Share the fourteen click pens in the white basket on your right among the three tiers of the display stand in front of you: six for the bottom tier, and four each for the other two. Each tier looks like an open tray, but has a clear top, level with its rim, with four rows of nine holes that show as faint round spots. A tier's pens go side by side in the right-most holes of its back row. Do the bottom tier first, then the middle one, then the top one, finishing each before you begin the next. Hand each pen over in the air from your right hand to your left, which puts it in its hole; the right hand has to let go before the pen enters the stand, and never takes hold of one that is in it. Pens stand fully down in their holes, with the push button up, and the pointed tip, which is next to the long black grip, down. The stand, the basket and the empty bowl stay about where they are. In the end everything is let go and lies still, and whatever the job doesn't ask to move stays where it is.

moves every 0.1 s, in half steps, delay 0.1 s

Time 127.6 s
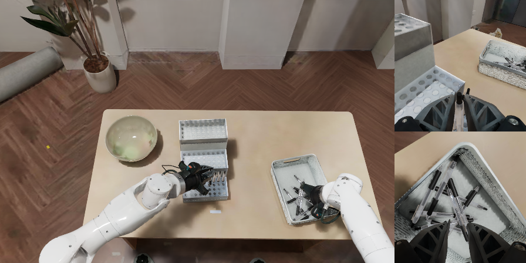C560 R606802344493598520416483552021e617715254 L515778366571549550561494421010e408745283

R508508503476526491540 L487506501503494503491
R506508504475528489536 L486506504503494503491
R504508505475528489517 L489504505505494502491
R503510503477526488506 L491504508505492502491
R504512500477526488500 L492506506503494503491
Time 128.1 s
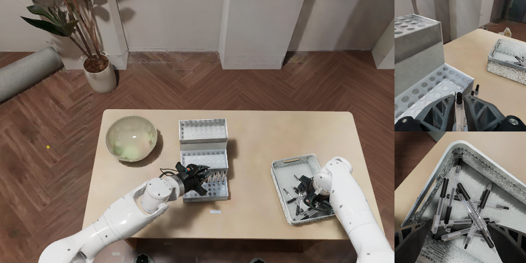C560 R609804344503600498432504574069e609714269 L512780367567549556565499424010e408747281

R502512499478528486500 L495506509505494502491
R502514499478528484500 L496504511505494502491
R496510502487516490500 L502506504
R495506504497504497500
hold
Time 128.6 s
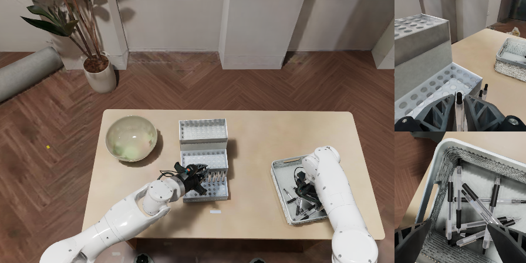C560 R610807343512597481449522583070e599717281 L511780369563548561568502427010e408748280

hold
hold
hold
R509518500500500500460 L501506502
R517536504500500500460 L501512502
R521548497499500498461 L501518502
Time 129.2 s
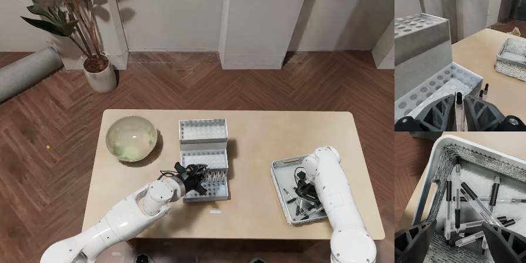C560 R611809344511598481449522583047e598718282 L511781369563548561569502427010e408749280

R518552496499500498481 L502518499
R513548494498500501492 L500520500
R509542492 L502522499
R506534493e492508506 L500528500
R506530493e493504505 L501532497
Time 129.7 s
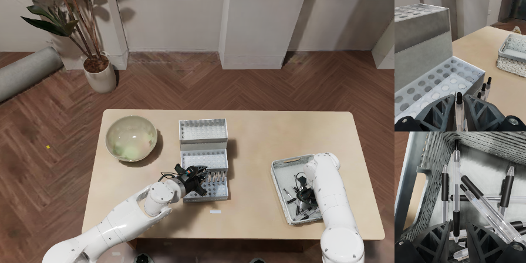C560 R614820343511598481449522583018e595724284 L511786369563548561569502427010e409750280

R505520498 L499534498
R503518497 L502532499
R501512497 L500524500
R501506497 L502516499
R500500500502498499483 L500508500500500500514
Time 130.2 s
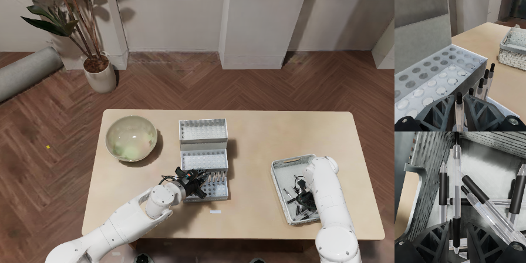C560 R615824342511597481449522583018e593725284 L511793370563548561569502427010e410752280

R500498500502498499483 L501504497500500500507
R503474503500500500492 L494492492500500500505
R503454503499502498492 L487482486
R500436509502500499492 L479472483
R497426512 L477466482
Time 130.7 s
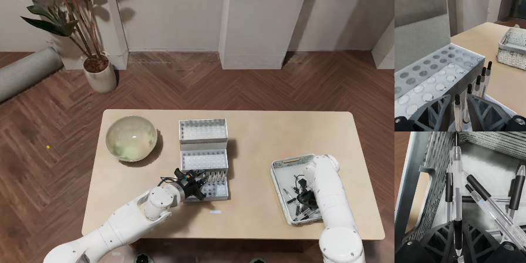C560 R615819341512597480449524583009e595722284 L510792367563548561568502427017e408751278

R499438513 L481470487
R499440512 L484472489
R499438507e505456496 L486472489
R499440512e501454497 L487474490
R505448511 L490478491e491500489
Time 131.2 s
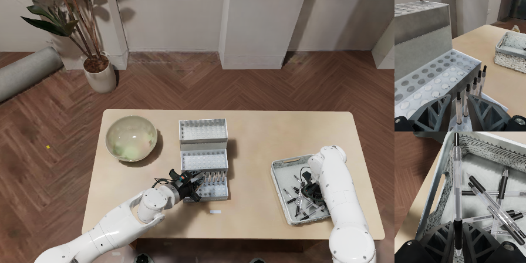C560 R615804343511597480449523583009e597714282 L506785364563548561568502427017e403748276

R499464507 L491484495e493502490
R497474503 L497492497
R498476501 L497496499
R498478501e496474500
R499482503e494472501
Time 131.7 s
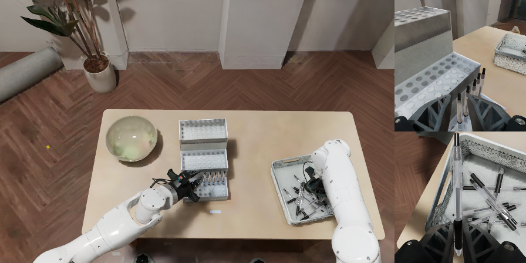C560 R615797344512597480449523583009e597709282 L505783363563548561569502427017e402748274

R503478503
R500480504
R498482501
R498488501
R498494501e495484502
